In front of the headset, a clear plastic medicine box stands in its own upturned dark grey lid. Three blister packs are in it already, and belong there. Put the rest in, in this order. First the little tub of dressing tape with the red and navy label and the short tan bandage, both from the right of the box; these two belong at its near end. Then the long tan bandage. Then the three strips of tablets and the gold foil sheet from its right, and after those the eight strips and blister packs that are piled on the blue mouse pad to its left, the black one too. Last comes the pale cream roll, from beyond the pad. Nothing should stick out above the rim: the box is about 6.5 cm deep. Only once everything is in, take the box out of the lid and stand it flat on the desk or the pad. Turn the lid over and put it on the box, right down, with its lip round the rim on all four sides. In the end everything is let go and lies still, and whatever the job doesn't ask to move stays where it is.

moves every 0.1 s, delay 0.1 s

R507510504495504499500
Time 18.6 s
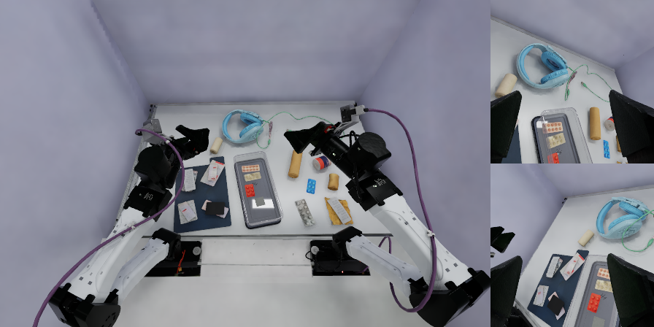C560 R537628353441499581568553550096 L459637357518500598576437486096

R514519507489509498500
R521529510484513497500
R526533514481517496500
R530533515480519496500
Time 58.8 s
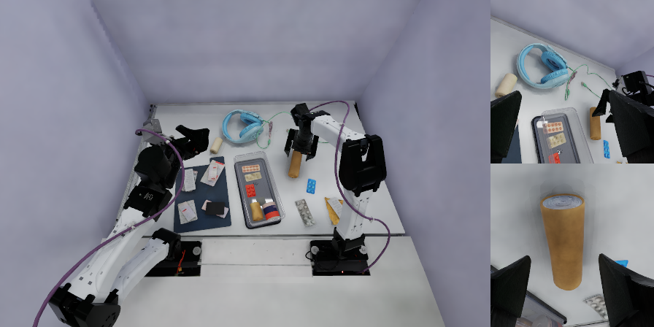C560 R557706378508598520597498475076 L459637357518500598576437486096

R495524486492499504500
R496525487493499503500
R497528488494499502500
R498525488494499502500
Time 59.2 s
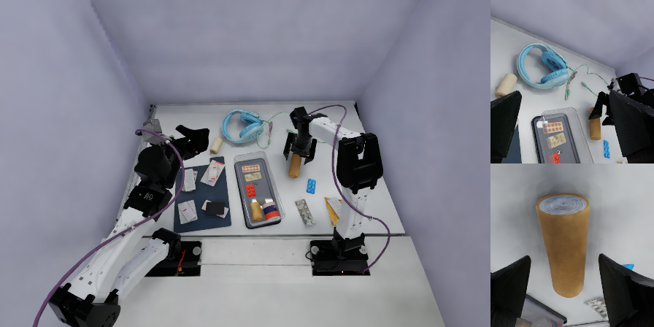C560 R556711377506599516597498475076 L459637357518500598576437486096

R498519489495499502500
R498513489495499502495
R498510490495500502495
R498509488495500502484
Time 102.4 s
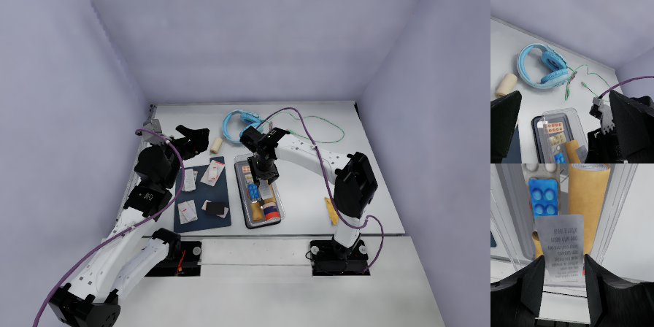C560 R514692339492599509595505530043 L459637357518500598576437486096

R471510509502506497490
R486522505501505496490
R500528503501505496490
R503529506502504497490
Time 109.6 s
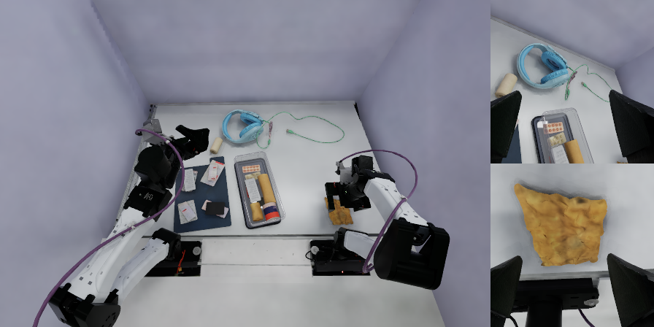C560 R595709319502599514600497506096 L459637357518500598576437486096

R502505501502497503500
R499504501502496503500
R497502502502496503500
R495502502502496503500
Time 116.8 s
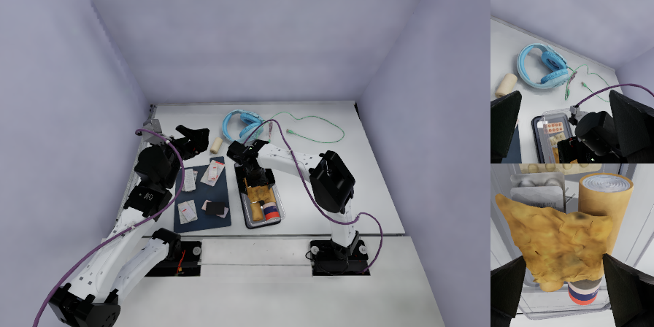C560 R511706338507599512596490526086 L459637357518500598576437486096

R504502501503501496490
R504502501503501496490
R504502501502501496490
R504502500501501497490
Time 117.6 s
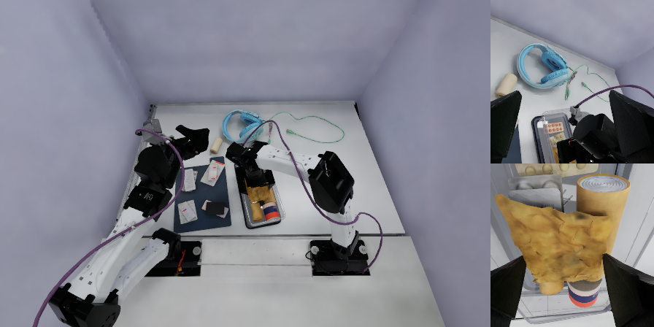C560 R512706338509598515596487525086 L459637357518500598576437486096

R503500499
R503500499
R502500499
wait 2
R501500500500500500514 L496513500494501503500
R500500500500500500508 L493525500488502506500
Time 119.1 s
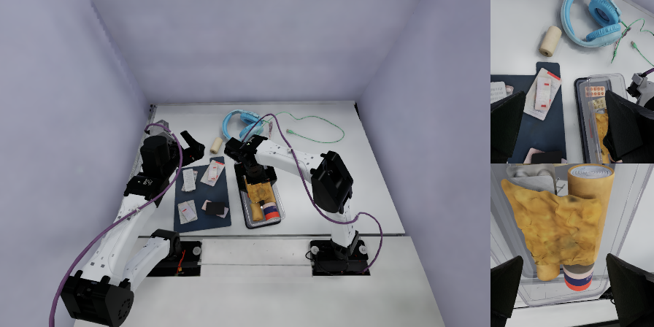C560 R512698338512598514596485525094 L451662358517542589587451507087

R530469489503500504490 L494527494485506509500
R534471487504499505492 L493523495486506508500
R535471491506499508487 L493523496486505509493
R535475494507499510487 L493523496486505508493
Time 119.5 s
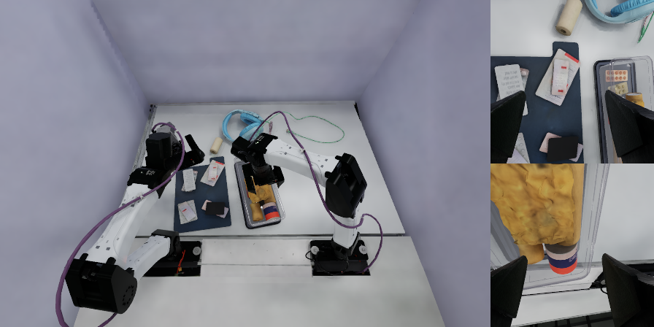C560 R521692333514598513595484525082 L448672357516558580591460511086

R538482493507499510491 L493525496485505509495
R523486498507499509500 L494517497489504506500
R519486500508498510488 L493517497489504507500
R520487499508497510488 L492517497489504507500
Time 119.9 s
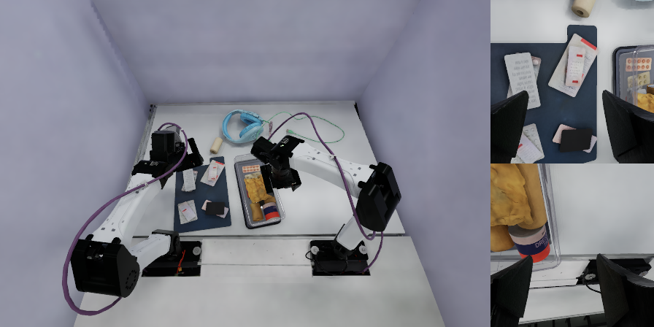C560 R534689329512598514596485524071 L447679357514569571594467513081

R531489495508498510491 L491521498487504508500
R522486498507498509500 L493516497489503506500
R521485499508498510488 L492518496488503507494
R522488497507497510488 L491518496488503507494
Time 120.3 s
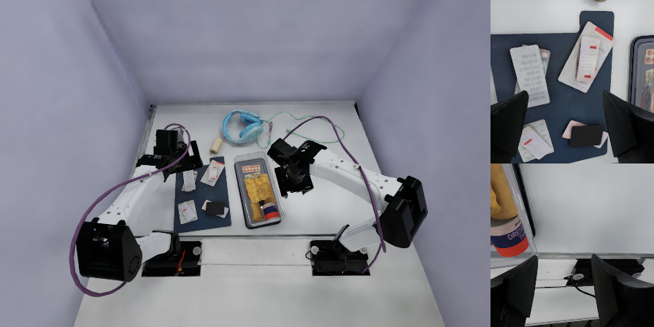C560 R544687326507598519596488524058 L445686356512578561596474513080

R533492492506497509491 L489522498486503509500
R522490495506498509500 L490517497489502507500
R519488496506496509488 L489518496489503508500
R517491495505496508488 L489515496490503507500
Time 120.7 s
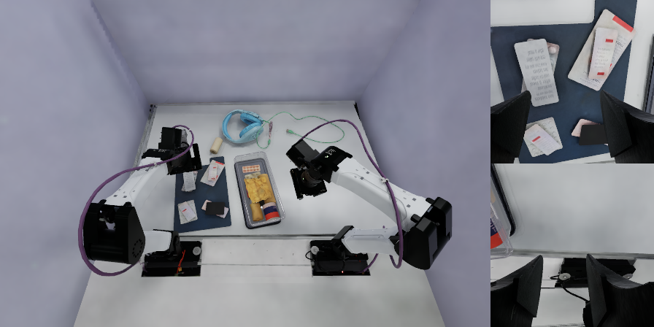C560 R555685324504597523597491522046 L443693356509585551597482513075

R522495493504496508491 L489516498489502508500
R520493493504497508500 L490516497489502507500
R512492495504495507500 L491511496491502506500
R508494496503495506493 L492509496492502505494
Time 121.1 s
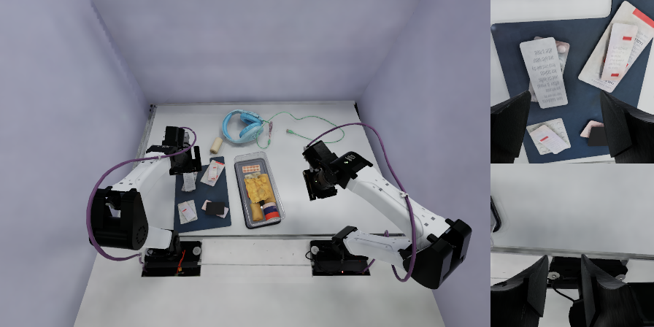C560 R563684322501597526597493521036 L441699356505590543598488513075

R506496496502495506493 L492508497492502505494
R506497496502496506495 L492509497492501505500
R504495496502496506500 L492509496492501505500
R502495497503496506500 L492507495493501505500
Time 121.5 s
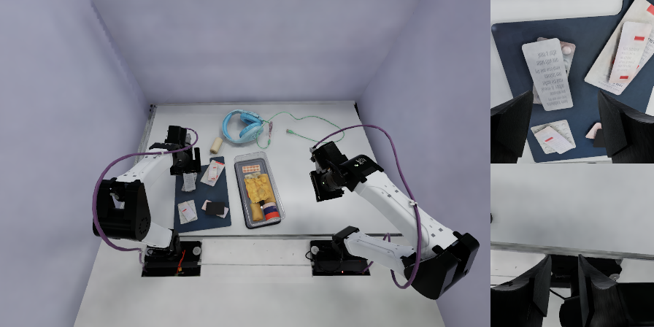C560 R567684321499596526597494523029 L440702356503593537599492512070

R502496498503497505500 L493506496493501505500
R502496498503497505500 L493506496493501504500
R501496498503497505500 L494505496494501504500
R498496500502497505500 L495503495495501503500
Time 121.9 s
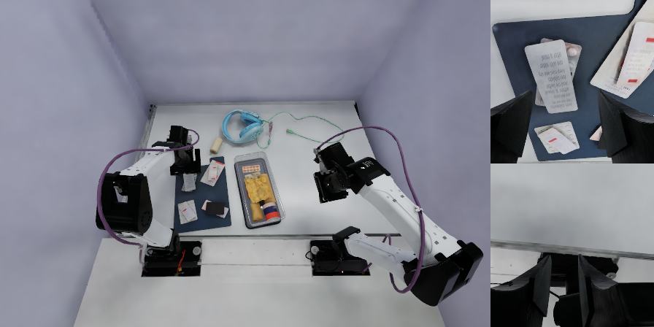C560 R570683320499596527597495523029 L439705356501594533599495511070

R496497500502497505500 L495500495496500503500
R494497501502497505500 L496498496497500502500
R494497502503498505500 L497498496497500502500
R494497502503498505500 L497499496497500502500
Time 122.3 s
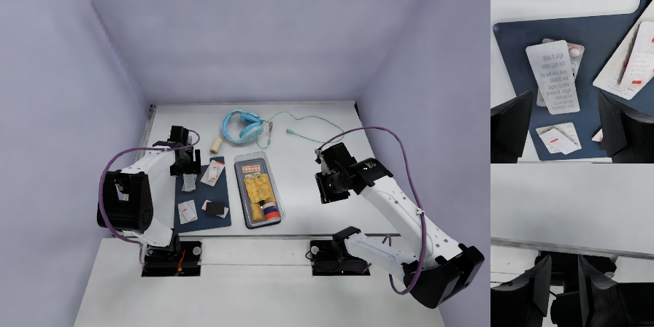C560 R571683319498596527597495524029 L439705356500595532599497511070

R494497502503498505500 L497499496497500501500
R494497503503499505500 L498500496
R495498503502499504500 L499500497
R496499504502499502500
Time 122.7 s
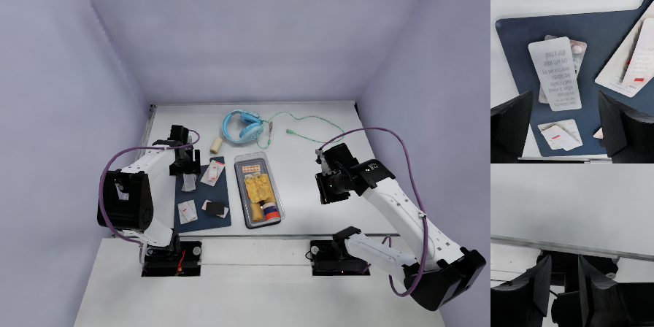C560 R570682319495596527597498525029 L438705355499595530599498511070

R497500504
R498500504
R499500503
hold
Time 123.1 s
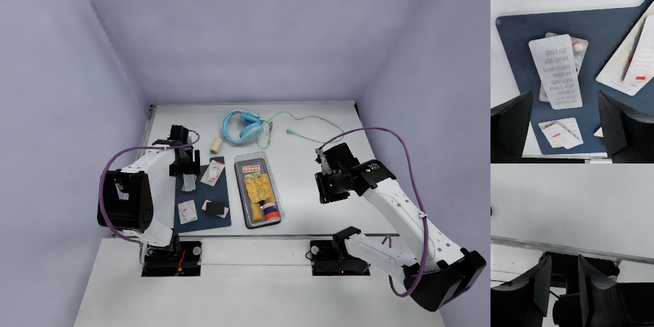C560 R569682319493596528597499525029 L438705355498596529599498511070

hold
hold
hold
L497509501496499500500
L495516500493499499500
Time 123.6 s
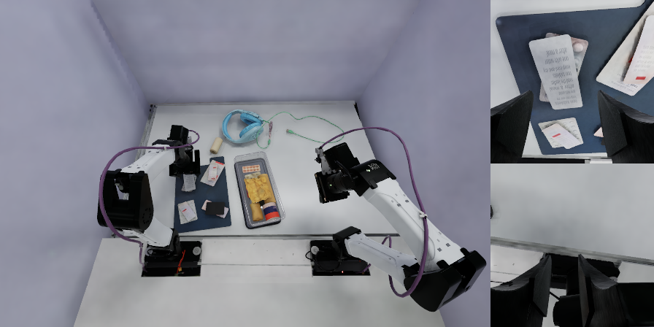C560 R569682320493595529597499526029 L438705355498596529599498511070

L494518500492498499500
L496518497493499499500
L500513497497500499500
L502510499
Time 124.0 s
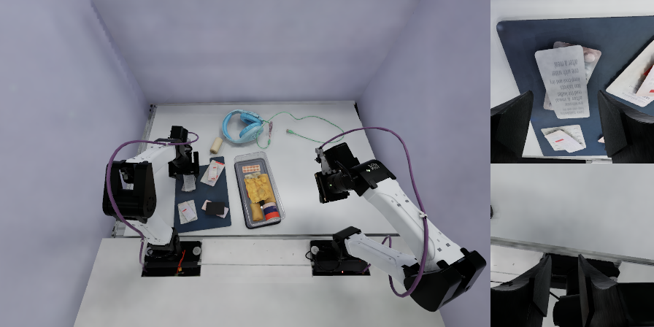C560 R569682320493595529597499526029 L436710355497598522599500514070

L502510500
L502510499
L502512498
L502514495
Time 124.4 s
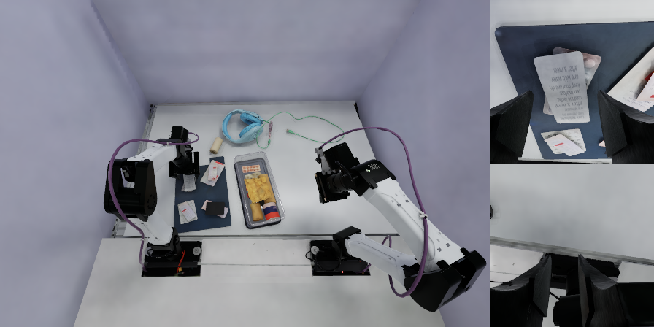C560 R569682320493595529597499526029 L436711356497597522599500514070

L502517494
L502516492
L502513493
L502509494
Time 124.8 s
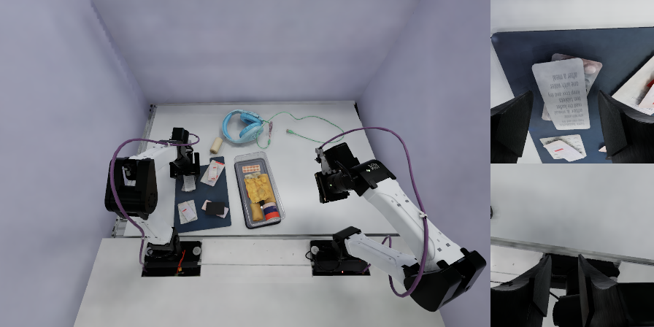C560 R569682320493595529597499526029 L436714356497597522599500514070

L502508493
L502508493
L501508492
L501506493
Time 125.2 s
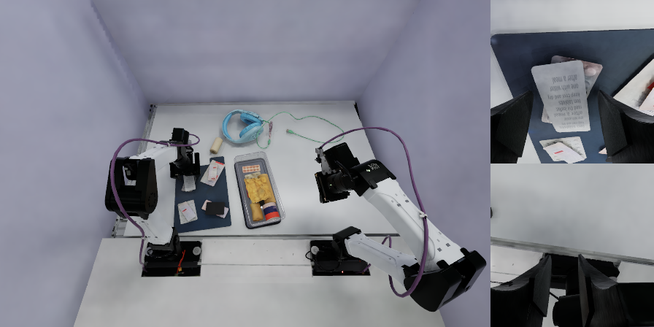C560 R569682320494595529597499525029 L436714356497597523599500514070

L501506494
L501505494
L501506493
L501504496
L501502498
L501503498498501500491
L501503497498501500491
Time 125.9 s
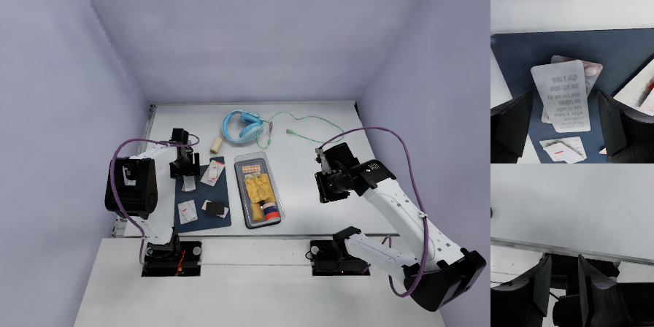C560 R569682320494595529597499525029 L436714356498597523599499514069

L500502497498501500488
L500502497498500500493
L500502497498500500488
L499502497498500500492
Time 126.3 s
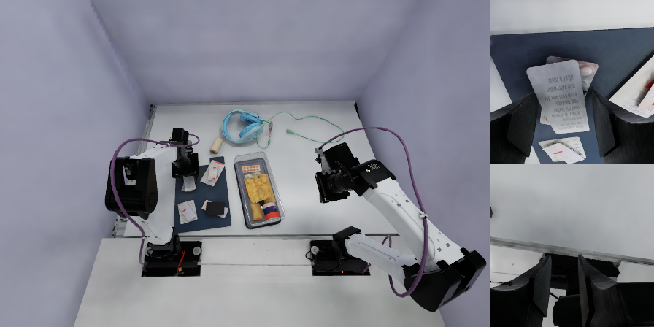C560 R569682320494595529597499525029 L436714356499597523599498513056

L499502497498500500487
L499502497498500500491
L499502497498500500487
L500502497498500500487
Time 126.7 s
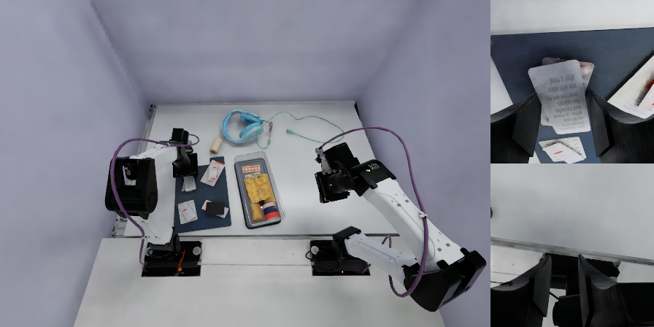C560 R569682320494595529597499525029 L436714356499597523599498513050

L500490497498500500488
L500478497
L500457498
L501438502
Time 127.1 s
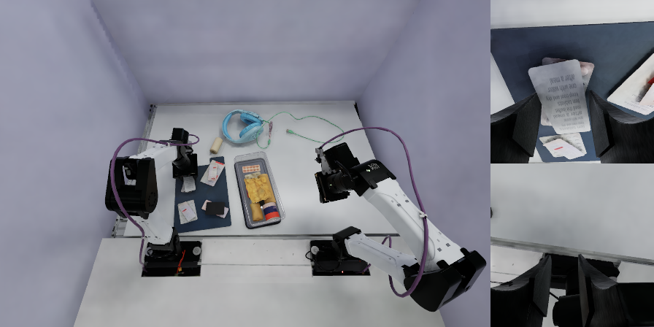C560 R569682320494595529597499525029 L436713355499598519599499513050

L508432504503501500490
L514434502503502500490
L522450496501509500490
L528465494499516500490
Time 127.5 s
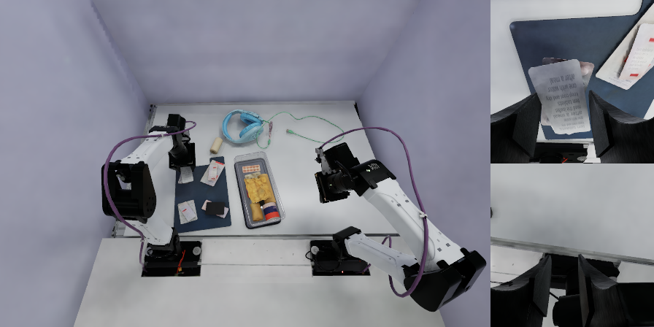C560 R569682320494595529597499525029 L437697359499598521599498512050

L534477495499522500490
L537482498501525500490
L541487503502526500490
L545491505501527499490
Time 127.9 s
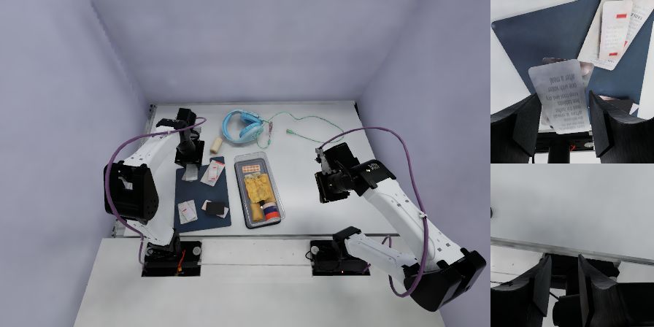C560 R569682320494595529597499525029 L446692358502598520600500492050

L546492506501527499490
L546492507501527498490
L546491506502527498490
L546490506502527498490
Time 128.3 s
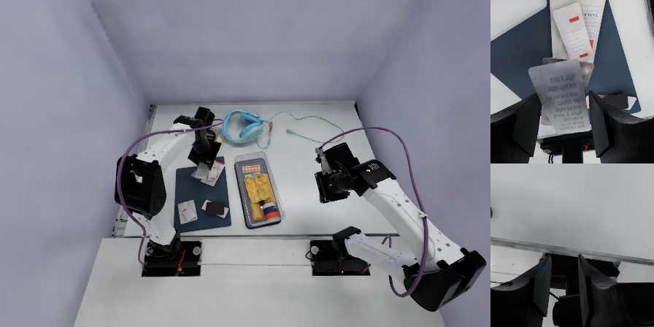C560 R569682320494595529597499525029 L459692360507598517594500466050

L547491506502527498490
L547491505502528497490
L547491505501528497490
L547491504501528497490
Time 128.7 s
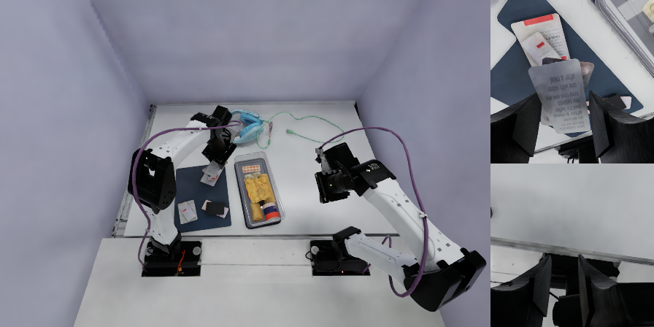C560 R569682320494595529597499525029 L472692362511598515582499443050

L548490504501528497490
L548491502501528498490
L547491501501528498490
L546491501500528498490
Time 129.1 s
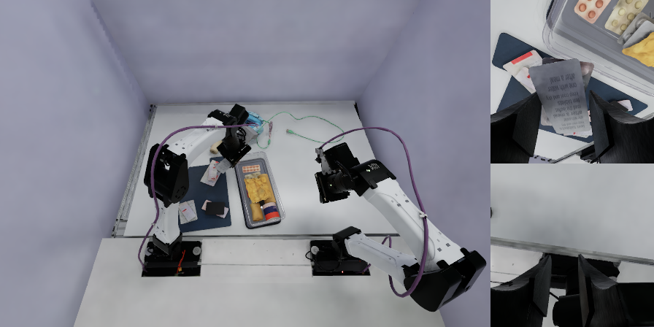C560 R569682320494596529597499525029 L485692365515598512564499423050

L532491498500520498490
L529490498500519497490
L526490496499517498490
L529489498500517497490
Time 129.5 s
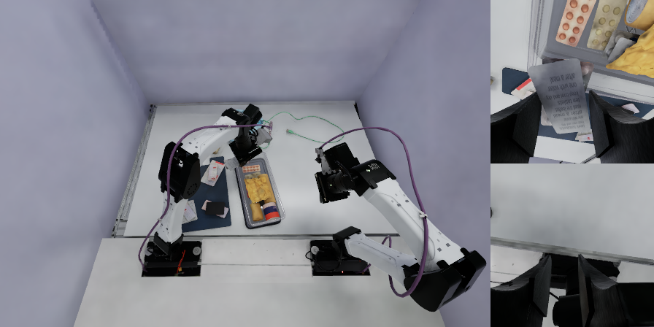C560 R569682320494596529597499525029 L495693366517598508548499412050

L526491497500514497490
L521492493499512498490
L518491494499511498490
L518489497500510497490
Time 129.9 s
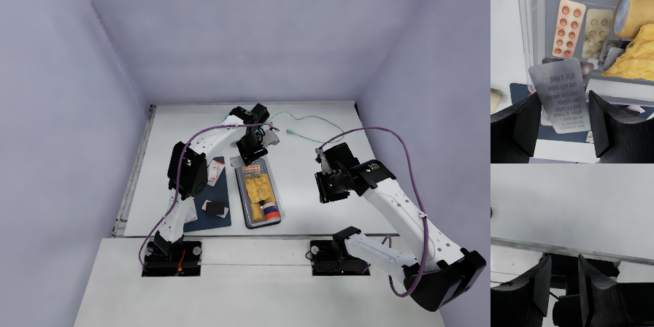C560 R569682320494596529597499525029 L501693367518598505536498407050

L518490496500509497490
L517491494499509497490
L517491494499508497490
L517491494499508497490
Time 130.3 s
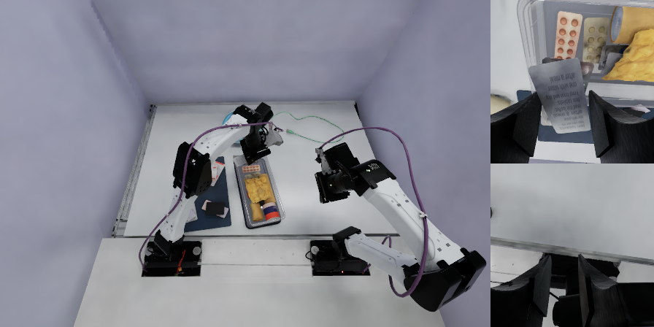C560 R569682320494596529597499525029 L504693368518598504530498404050

L514491494500506497490
L511490493500505497490
L509490493500504497490
L508490493500503497490
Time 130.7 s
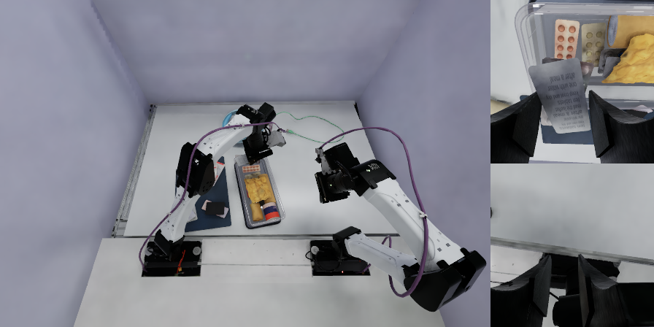C560 R569682320494596529597499525029 L506693369519598503525498403050

L508490494500502497490
L508490494500502497490
L508490495500502497490
L506491497
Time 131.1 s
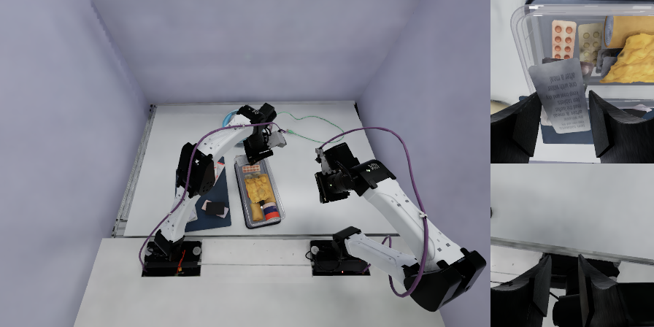C560 R569682320494596529597499525029 L506693368519598502524497403050

L503493499
L500496500
L499496500
L499496501
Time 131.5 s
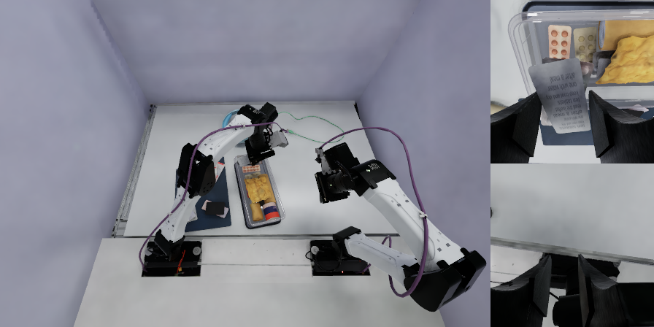C560 R569682320494596529597499525029 L508692367521598501523496403050

L499497501
L499497501
L499497501
L500497501
L500497501
L499497501
L500497501
L500497501
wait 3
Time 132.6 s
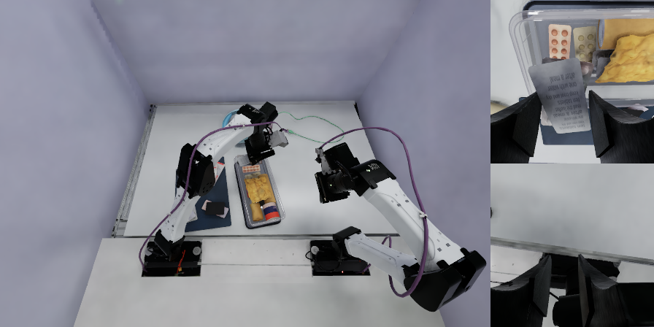C560 R569682320494596529597499525029 L508691367521598502523497403050

hold
L502508501
L504517501
L506526501
L508535500
L508538499500499501490
L509538500
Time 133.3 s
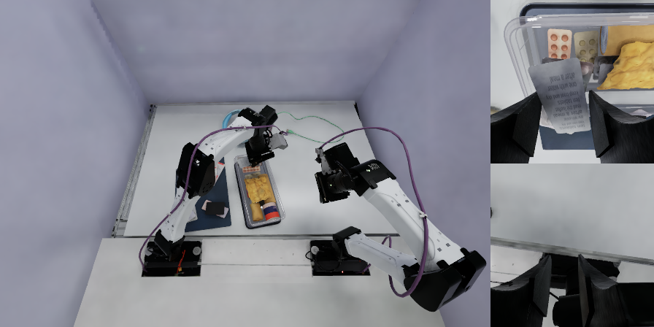C560 R569682320494596529597499525029 L508696367521598502523497403050

L508531500
L506530501
L504529502
L502532500
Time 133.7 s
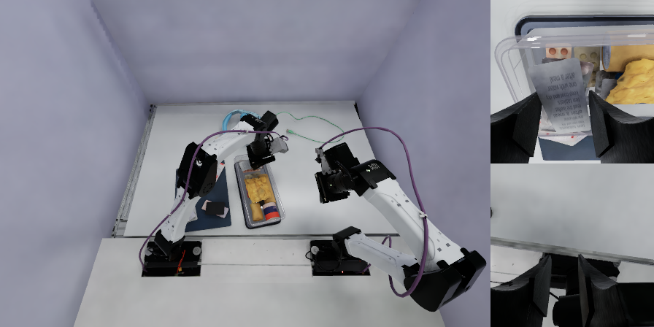C560 R569682320494596529597499525029 L510701367522597503522498402050

L501530498499498502490
L501528498499498502490
L501527498499498502490
L500527498498498502490
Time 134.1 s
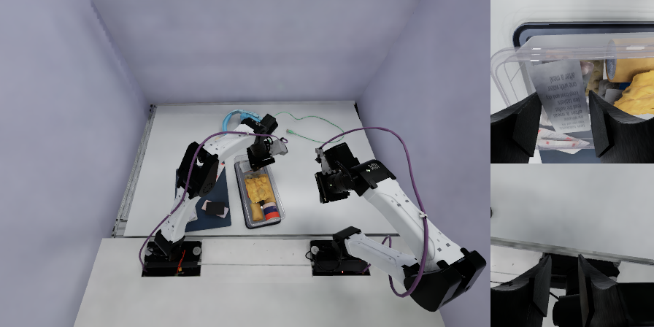C560 R569682320494596529597499525029 L510705367523597503522498402050

L500528497498498502490
L500528497498498502490
L499529496497498503490
L499526496497498503490
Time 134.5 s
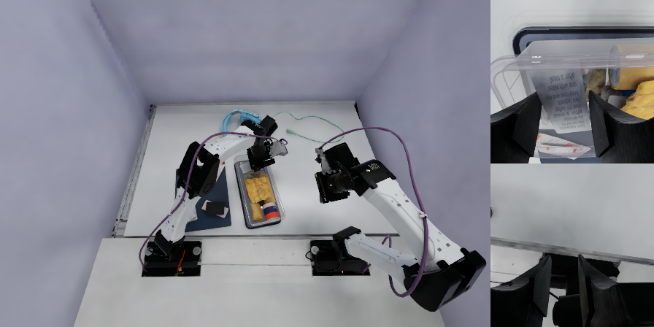C560 R569682320494596529597499525029 L511707368523597504522499402050

L499524496497498503490
L498524495497498503490
L498524495497498503490
L497524494497498503490
